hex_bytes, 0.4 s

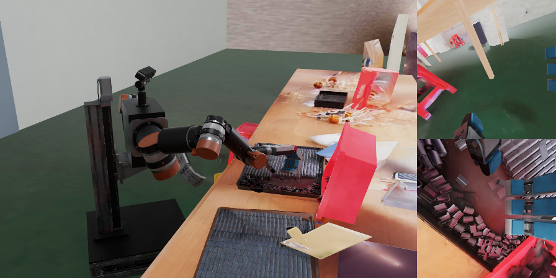R 340 795 1725, 5 99 -15, -100 5 -2, 21, tips -99 -68 134, -92 -100 129, -67 -117 126, -41 -133 122. L -103 1155 2517, 76 38 53, 55 7 -83, 144, tips -104 36 147, -157 204 127, -126 221 126, -95 234 127. Base. Head -33 30. Camera 854, 0 34 94, 100 0 0

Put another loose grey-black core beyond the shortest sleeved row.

89891373277093D970D688008008008008008008008008008008008008008008008008008000288008008008008008008008008008008008008027FF7FB800800
